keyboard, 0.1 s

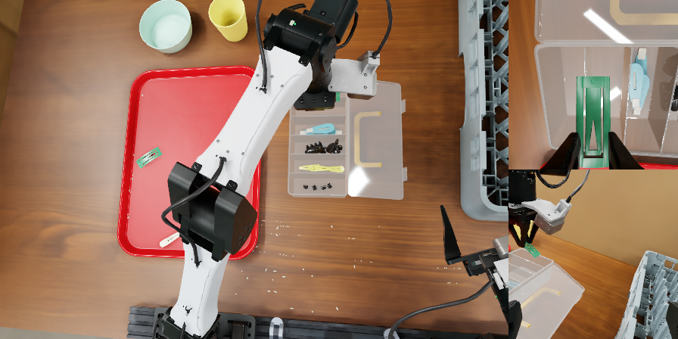R 201 663 77, -29 2 96, 93 -22 29, 94. L -22 749 293, 5 99 9, -4 10 -99, 20. Camera 869, -18 96 20, 98 18 0

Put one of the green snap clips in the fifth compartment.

L> f4 x3
